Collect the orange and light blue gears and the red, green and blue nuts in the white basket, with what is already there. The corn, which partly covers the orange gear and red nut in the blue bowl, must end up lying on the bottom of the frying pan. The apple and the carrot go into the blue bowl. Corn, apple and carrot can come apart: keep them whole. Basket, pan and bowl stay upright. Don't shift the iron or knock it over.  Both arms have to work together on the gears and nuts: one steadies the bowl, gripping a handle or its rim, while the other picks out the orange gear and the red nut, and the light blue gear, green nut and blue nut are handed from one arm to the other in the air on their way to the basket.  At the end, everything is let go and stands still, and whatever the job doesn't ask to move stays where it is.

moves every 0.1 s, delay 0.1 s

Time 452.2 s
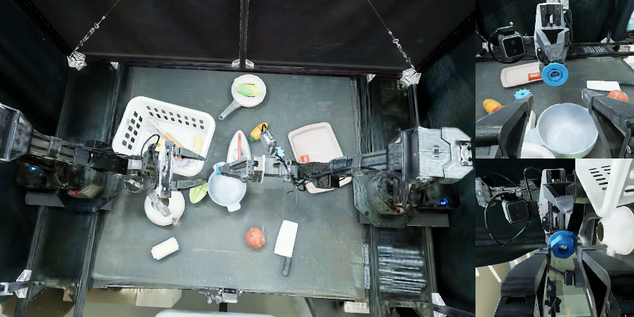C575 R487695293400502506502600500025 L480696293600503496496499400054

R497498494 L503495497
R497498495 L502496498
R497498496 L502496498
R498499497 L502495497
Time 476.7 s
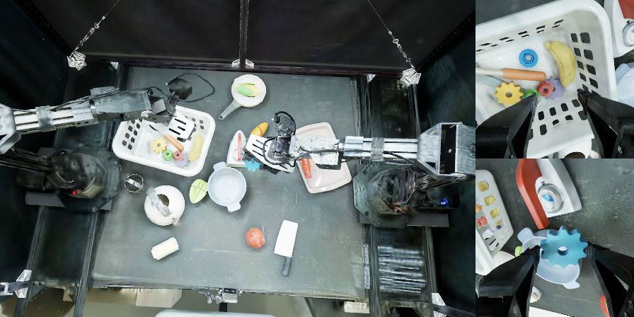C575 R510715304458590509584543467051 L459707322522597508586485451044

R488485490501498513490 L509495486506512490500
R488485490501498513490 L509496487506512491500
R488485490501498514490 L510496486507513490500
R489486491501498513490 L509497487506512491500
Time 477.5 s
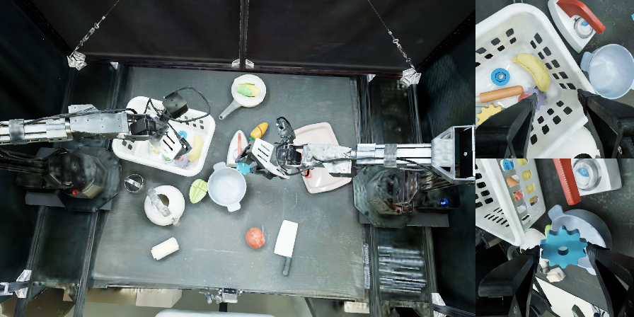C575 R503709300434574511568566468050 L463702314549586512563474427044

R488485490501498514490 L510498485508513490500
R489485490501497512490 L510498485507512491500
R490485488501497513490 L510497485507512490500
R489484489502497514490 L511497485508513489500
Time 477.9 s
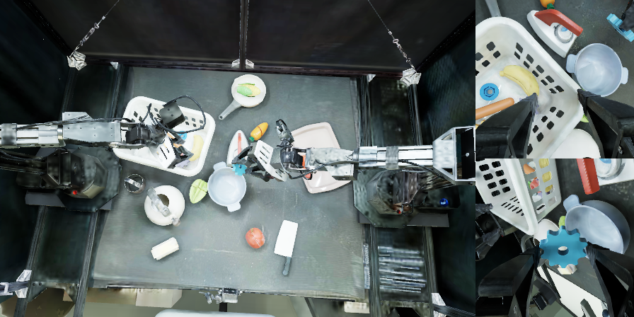C575 R500706298424565510559575470050 L466701309561578512550473418044

R490485490502497513490 L510498485507512490500
R490486490501497513490 L510498485506511489500
R490486490501497513490 L510498484506511488500
R491488490501498514490 L510497483506511486516
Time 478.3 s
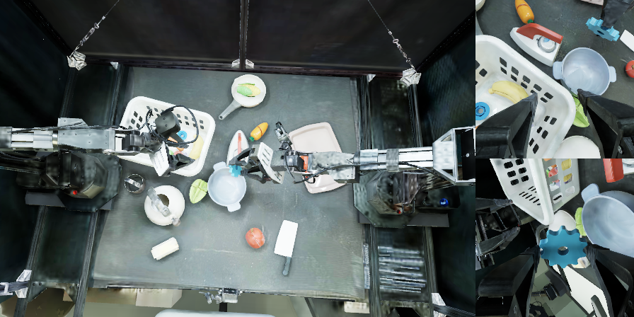C575 R497702297415552510548583471050 L468699305573568509535474410044

R491490490500498514490 L511497482506510485516
R491490490500498515490 L511497484506508483509
R492490491500498515490 L510497484505508482500
R494493491500498511490 L508498488504506487500
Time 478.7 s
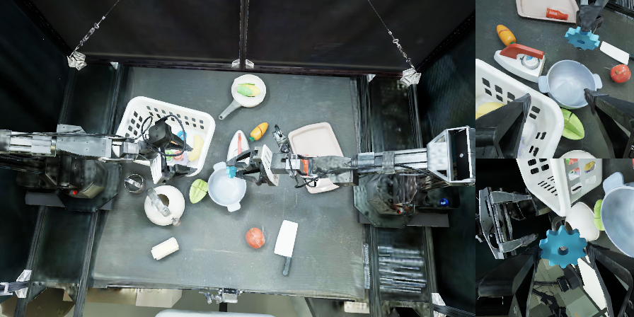C575 R494699295408538510534590472050 L471697300585552505521474406060

R494493491499498512490 L507499488506506488500
R494493492499498514490 L507501488509507487500
R495493492499498511490 L506502490507506490500
R495493492499497512490 L505503491507505489500
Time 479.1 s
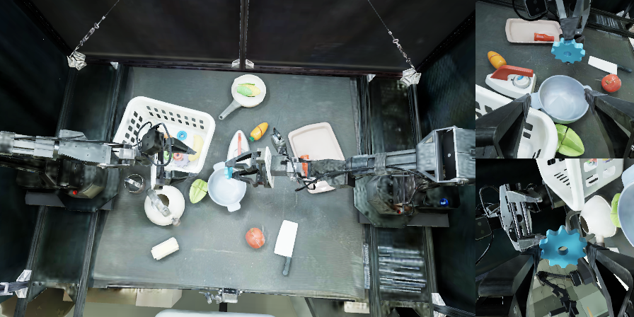C575 R493697294403524509521593471050 L473695297594535502510478403060

R495493492499497513490 L505503490510506487500
R496494494500498511490 L505503491508505490500
R496495495499498511490 L505503492508505489500
R495496494499498512490 L505504492510505487500
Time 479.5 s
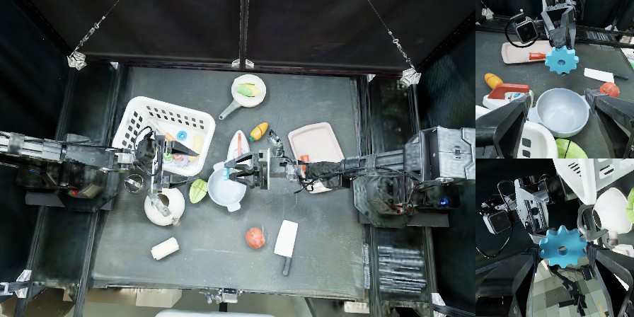C575 R491696293401511507509595470050 L474694295598520499502486401060

R496495495500498510490 L504503493508504489500
R496495497500499506490 L504503494506502493500
R496496497 L505505494505502496500
R495495497 L505506494504502496500
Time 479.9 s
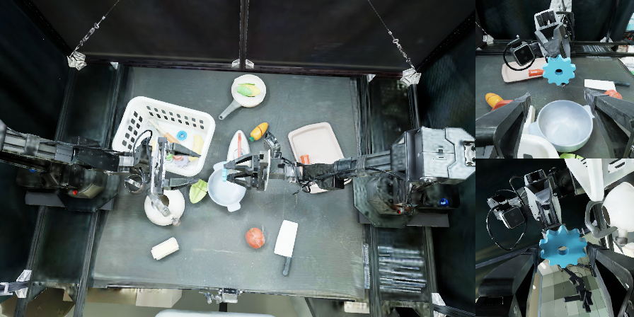C575 R490696292400503505501595469050 L476692294600507497497495400060

R494494497 L505506495504501496500
R493492497 L505505495504501496500
R492493497 L505506495503501499500
R491494496 L506506497
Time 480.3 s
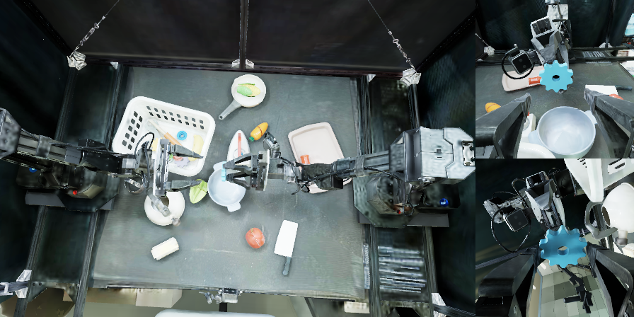C575 R489696292400503506501595469050 L477692293600501496496499400060

R491494495 L506506497
R492493496 L508504496
R492493496 L508504496
R492494496 L509504496
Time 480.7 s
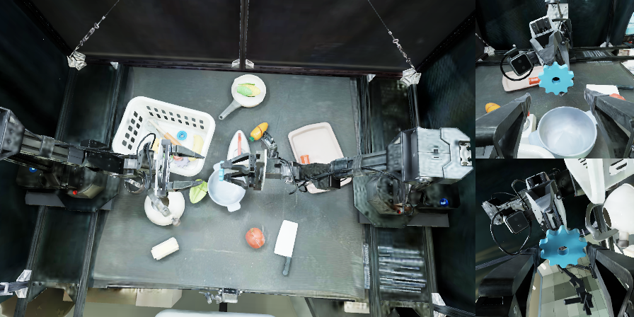C575 R488696293400503506501595469050 L478693293600501497497499400060

R493494496 L507504497
R494494496 L505504498
R495493496 L504503497
R496492496 L504504497
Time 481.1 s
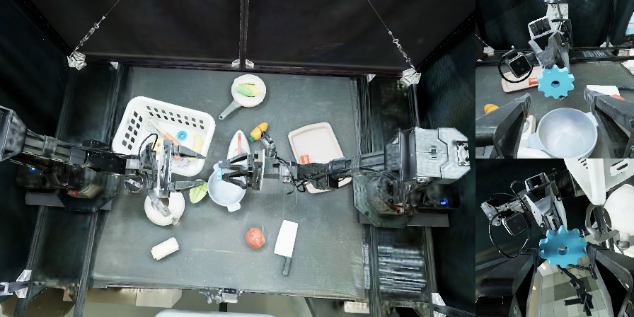C575 R487696293400503506501595469050 L479693293600501497497499400060

R496492496 L504504497
R496493496 L504503497
R496492496 L504503497
R496492495 L504503497
R496493496 L503504497
R496492496 L503504497
R496492495 L504503497
R496493495 L504503497
R496492496 L503503497
R496492495 L503503497
R496492495 L504503497
R496493495 L503503497
R496493495 L503503497
R497495496 L504503497
R498494498 L504503497
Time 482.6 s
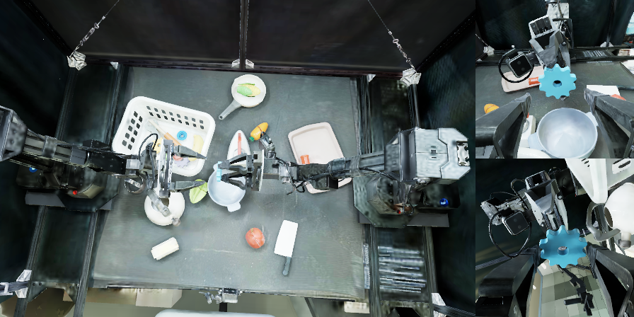C575 R486696292400503505501595469050 L479693293600501497497499400060

R498494498 L503503497
R498495498 L504503498
R498495498 L503503497
R499496499 L503503497
R499496498 L504503497
R499496498 L504503497
R499496498 L503503497
R499496498 L511503497
R499497499 L518503497
R499496499 L520504497
R499496498 L518504497
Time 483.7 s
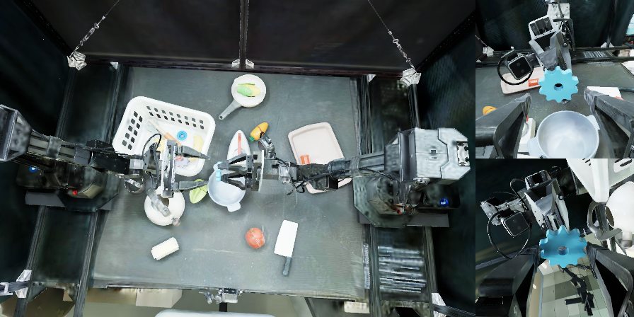C575 R486695292400503505501595469050 L482693293600501497497499400060

R499496499 L514504497
R499496499 L512504497
R499496498 L512504497
R499497498 L512504497
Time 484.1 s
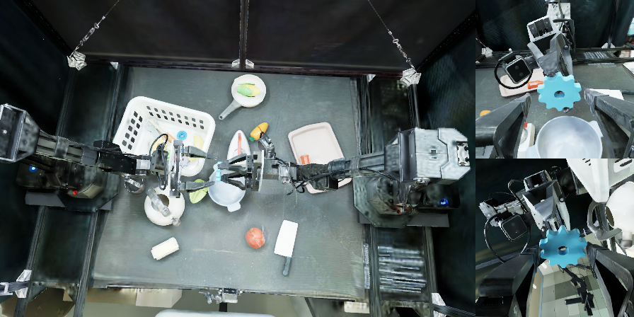C575 R486695292400503505501595469050 L486693293600501496496499400060

R499496499 L512503497
R499496499 L511503496
R499497499 L508503497
R499496498 L506503496
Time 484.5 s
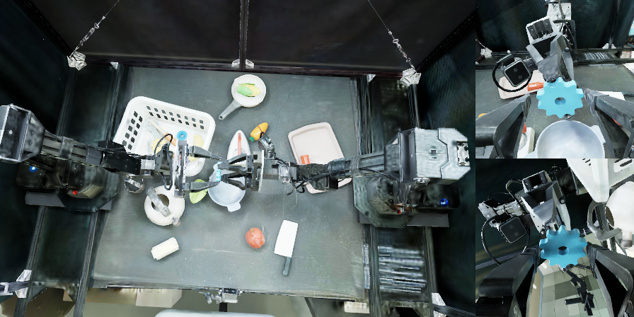C575 R486695292400503505501595469050 L489693293600502497497499400060

R499496498 L505504496
R499496499 L504503496
R499497499 L504503497
R499496498 L503503497
R499497498 L504502497
R499497499 L503503497
R499496499 L503503497
R499496499 L503503497
R499497499 L504502496
R499496499 L504502497
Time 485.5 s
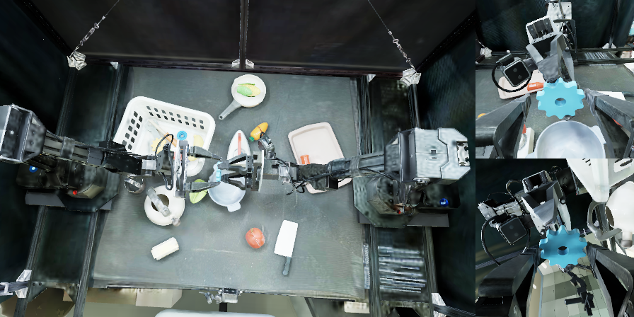C575 R486695292400502505501595469050 L489694293600502497497499400060

R499497499 L503502497
R499497499 L502502497
R499496499 L502502497
R499497499 L502501497
R499497499 L502501497
R499496499 L502502497
R499496499 L502501498
R499496499 L502502498
R499497499 L502502498
R499497499 L502502498
R499497499 L502501498
R499497499 L502502498
R499497499 L502501498
R499498499 L502501498500501499492
R499498499 L502501498500501499492
L502502498500500500484
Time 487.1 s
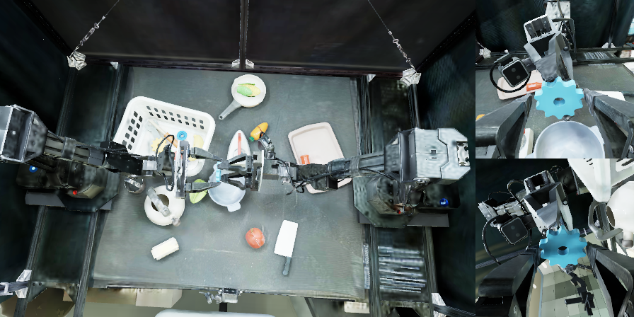C575 R486695292400502505500595469050 L490694292600501496496500400055

R499498499 L502502499500500500484
R499498499 L502502499500500500484
R499498499 L502502499500500500492
L502502499500500500492
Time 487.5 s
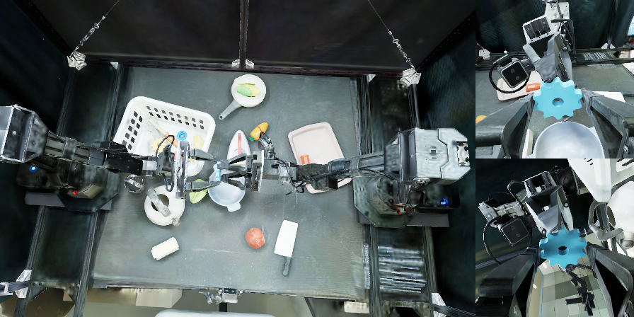C575 R486695292400502505500595469050 L490694292600501496496500400051

L501503499500500501492
L502503499
L502502499
R500498499 L502502499
L502502500
R500498499 L502501499
L502502499
L502502499
R499498500 L502502499
L502502499
L502502499
R500498499501500500514 L502502499
R500498500501500500510 L502502499
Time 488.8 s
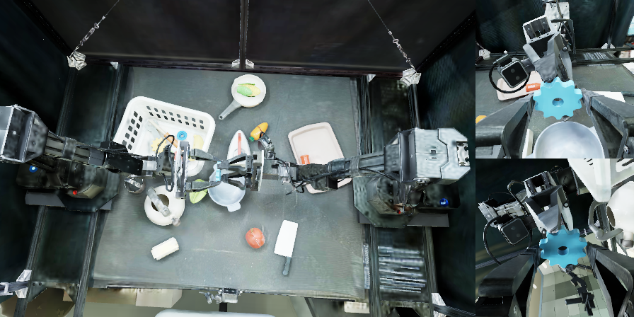C575 R486695292400502505500595469051 L490694292600501496496500400051

R500499500500500500507 L502502499
L501501499
L502501499
L502501498
R505499500 L496501499
R511499500 L489502499
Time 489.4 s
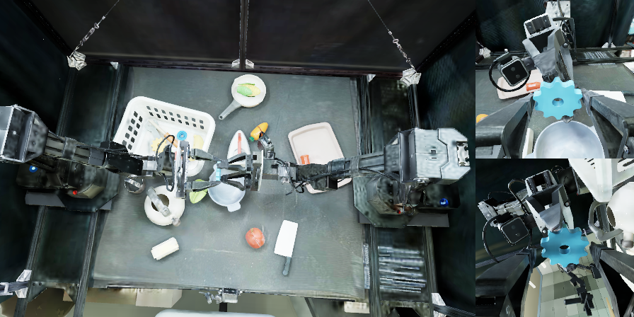C575 R486695292400502505500595470059 L490694292600502496496500400051

R512501501 L489502499
R512504505499501496500 L487503502497500504490
R512508509499502492500 L486504504495499508490
R511510513499504490500 L485507507493497511490
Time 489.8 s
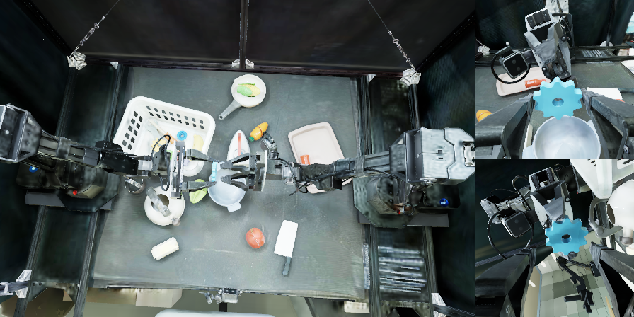C575 R488694291400503505502595470059 L486694292600504495496498400051

R511512516500505488500 L485509510493496512490
R511512518500505488500 L484510510492496512490
R509511516500504490500 L488509508495497509490
R509512516499504490500 L488508508495496509490
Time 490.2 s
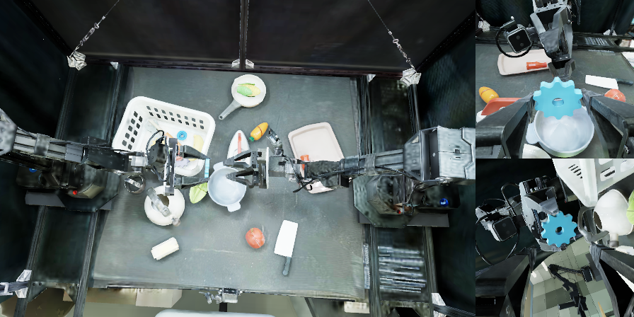C575 R491696294401515508512595470059 L481696295599517498500489401051

R510512516499505489500 L486509508494496510490
R511512517499505488500 L485509509492495511490
R509510515500504491500 L488508508494496509490
R509510515500504491500 L488509507495496510490
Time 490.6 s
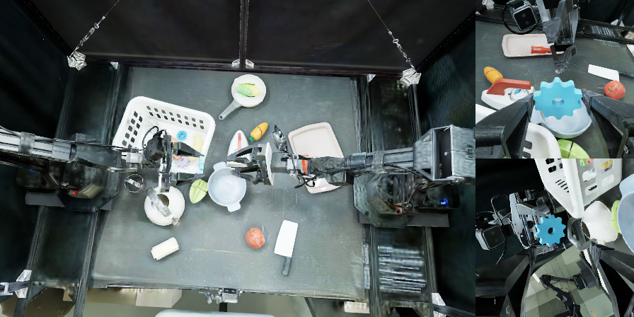C575 R493699298404526511521592468059 L477697297596528501506482402051

R508510516499505490500 L488509508494495511490
R509510517499505489500 L487509509493495511490
R506507515499504491500 L491506508495496508490
R506506514499504491500 L492505508497496509490
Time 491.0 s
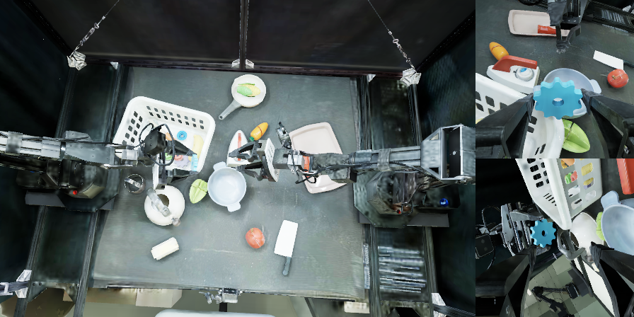C575 R496702301408537515531589466059 L472701299591540503514476404051

R506507516499504490500 L491505508497496511490
R507507517499504490500 L489505508497495512490
R506506515499503492500 L492503508498496509490
R506506515499503492500 L492503507497496508490
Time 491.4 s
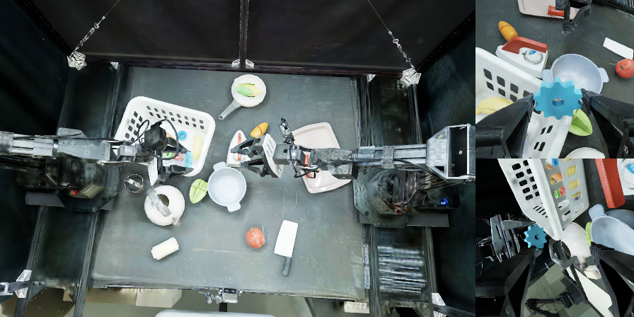C575 R498704305414548517540585464059 L467703302585552506522475406051

R507507515498504491500 L492505508497496510490
R507507517498505490500 L490506509497495511490
R506506514498504492500 L493504508497495509490
R506506514498504491500 L493503508497495508490
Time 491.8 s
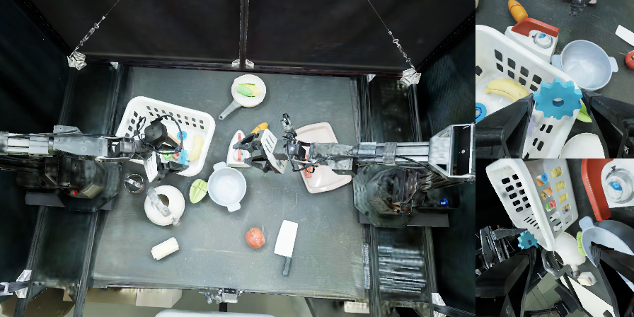C575 R501706308420557518547579462059 L463705304578562508530475408051

R507506515497504490500 L492505508496494509490
R508508517497505489500 L490507509495493510490
R507507515498504492500 L493505507496494507490
R506506515498504492500 L494504507496493507490
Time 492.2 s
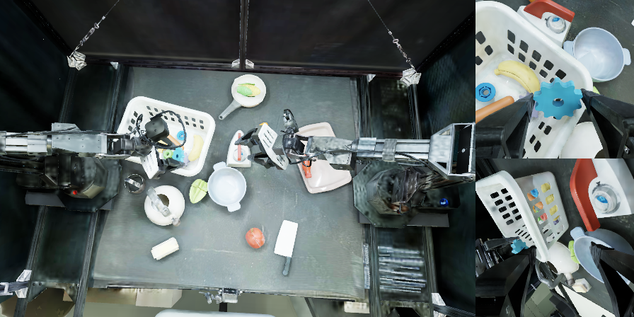C575 R503708312427566519555572458059 L459708306570571510539474411051

R507508515497505491500 L493505508495492508490
R508510517497505489500 L491507508494492509490
R507510514498504491500 L494507507496494507490
R507510514497504490500 L494508507495493507490
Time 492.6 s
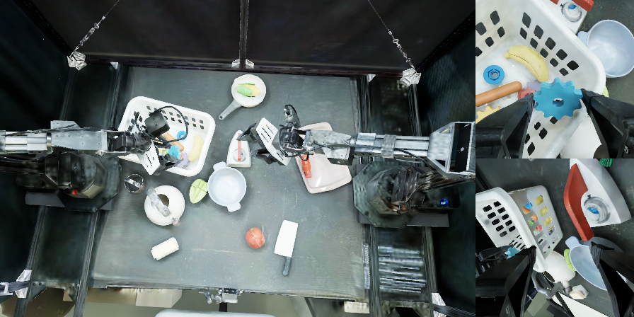C575 R505709315435573520560566454059 L455710308562578512549474417051

R508511514497504489500 L493509507495492508490
R509512516497505488500 L490510508494490509490
R507511514497504491500 L493507507496493507490
R507510514497504491500 L493507507496493507490
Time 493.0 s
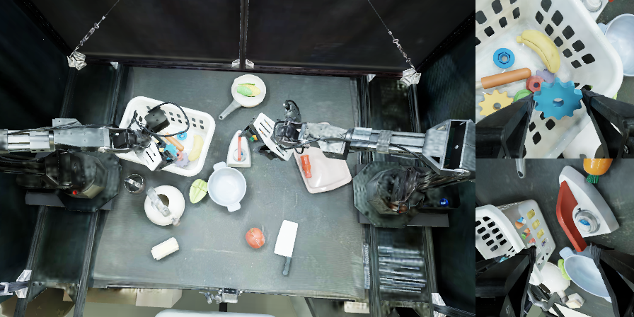C575 R507711318444580519565557451059 L452713310553584512559474424051

R508510515497504490500 L493509507495492508490
R509511515497505490500 L493509507495492508490
R509511516497505489492 L492509508495491508490
R509511516497505489492 L491509508494491508490
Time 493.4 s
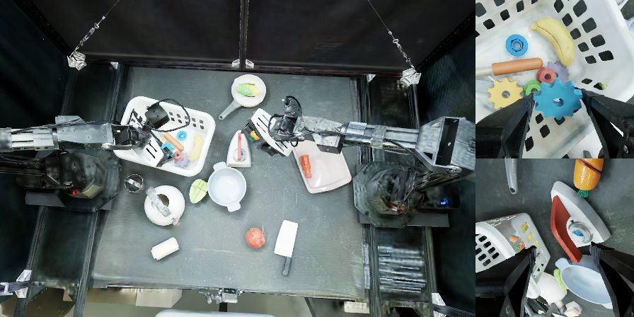C575 R509713322453586518569549447058 L448715312544589512568476431051

R510511516496505488494 L490510508494490508490
R510511516496505488500 L490511508494489509490
R510511516496505488500 L490510508494489509490
R507508513497504491500 L492508506496493507490
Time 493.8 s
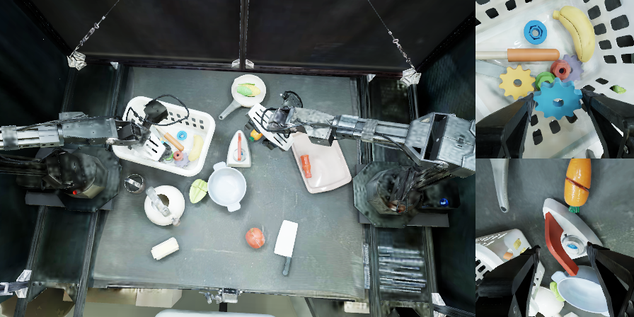C575 R512716325465592516573537443051 L444719315534593511578479441051

R508508512496504491500 L492508507496492507490
R508508512496504489500 L491509507495490508490
R509508513495504488500 L490510508494489509490
R508507510496503491500 L493507506496493507490
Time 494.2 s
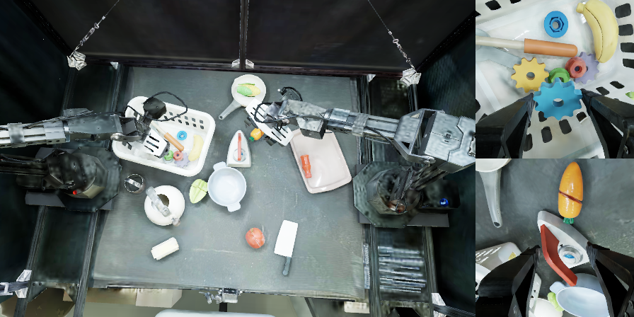C575 R513717328476596512575527439051 L440721317524597509585483451051

R507507510496503491500 L494507505496492507490
R507508509495503489500 L494507505495490508490
R507508509495503488500 L493508506494490510490
R507506507496503492500 L495506505496493507490
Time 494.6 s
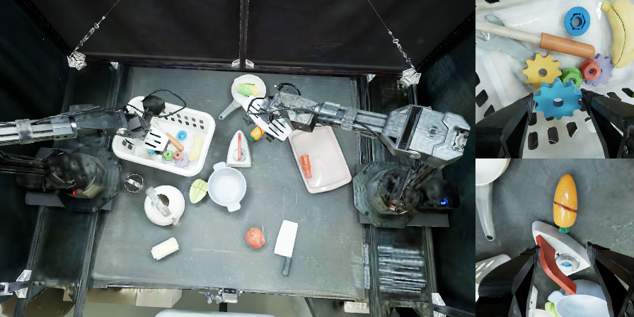C575 R515719330487599508576515437051 L437723318515599506591489461051

R506506506498503495500 L496506504496493507490
R505507507498503496500 L496507503495491509490
R505508507498503496500 L496507504494490510490
R505508506499502497500 L496508503496493507490
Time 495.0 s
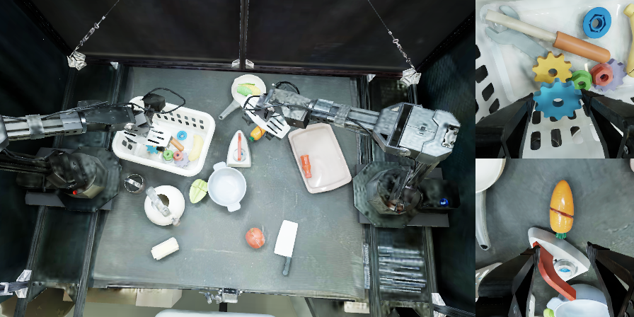C575 R515721331492600505577509436051 L435725319505600502595496470051

R504507505 L498508503498496504490
R504507505 L500507502499498502490
R504507504 L500507502
R504507505 L499507502499499502490
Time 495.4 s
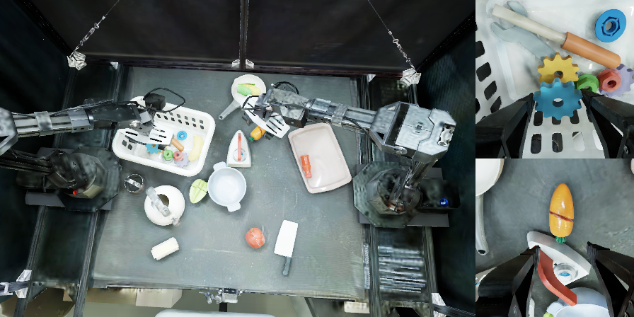C575 R516722332493600505577508436051 L434727320501600500597499474051

R505507504499502498500 L498507502
R506508504499502498500 L498508501
R505508504 L499508501
R506509504499503498500 L498508500
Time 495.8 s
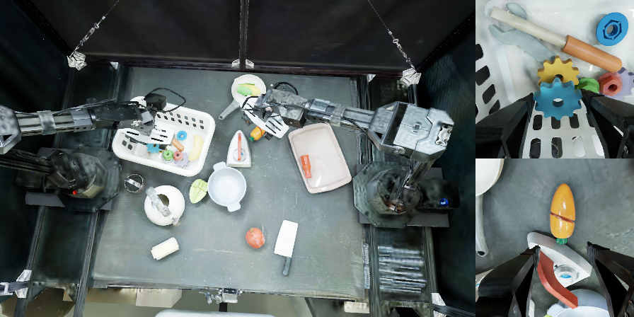C575 R515723332493600505577508437051 L435728320500600500597500475051

R506509503499503498500 L497509500
R506509503499503498500 L496510499
R507510503499502498500 L497510499
R507509503499502498500 L496509499
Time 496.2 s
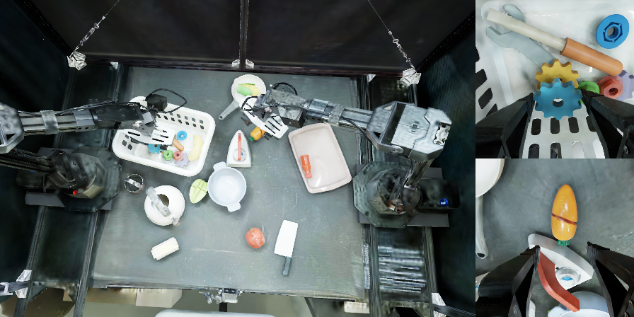C575 R515724332493600505577509437051 L435730320501600500597499475051

R508509503499503498500 L496508499
R508509502499503498500 L497508499
R508508502499502498500 L496507499499499502514
R508507502499502498500 L496505499499499502510
